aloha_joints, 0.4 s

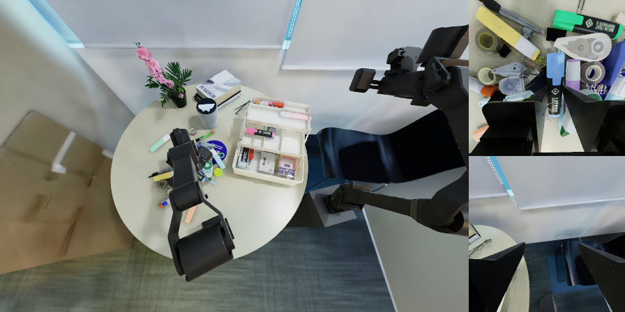R joints -22 70 74 -44 -1 1, 328 -360 285, 71 -27 -64, -38 -93 -2, 86. L joints 10 84 44 -40 -6 -30, 254 296 35, 16 14 -98, 66 -75 0, 21. Camera 12 182 652, 41 -10 -91, -23 -97 1
[0.176, 1.467, 0.773, -0.693, -0.109, -0.524, 0.24, -0.381, 1.223, 1.296, -0.776, -0.010, 0.019, 1.00]

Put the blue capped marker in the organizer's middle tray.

[0.206, 1.519, 0.877, -0.740, -0.103, -0.495, 0.13, -0.381, 1.223, 1.296, -0.776, -0.010, 0.019, 1.00]
